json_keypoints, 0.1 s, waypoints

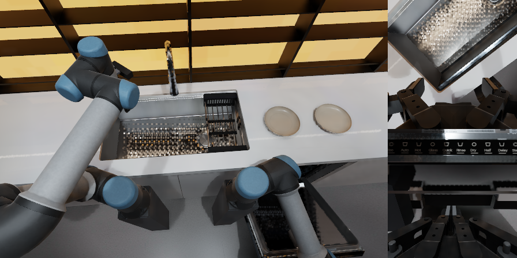R -390 -612 -417, 96 0 -27, 0 -100 0, 1. L 334 256 316, -1 3 -100, -65 -76 -1, 85. Camera -197 -16 1027, 48 -3 -87, -7 -100 0
{"right": {"points": [-505.8, -611.7, -384.4, -390.3, -601.0, -416.9, -390.3, -622.1, -416.9]}, "left": {"points": [334.6, 253.1, 436.1, 299.6, 216.2, 315.4, 367.5, 296.2, 316.9]}}

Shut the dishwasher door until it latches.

{"right": {"points": [-485.3, -610.6, -392.5, -369.8, -600.2, -424.8, -369.7, -620.2, -424.8]}}
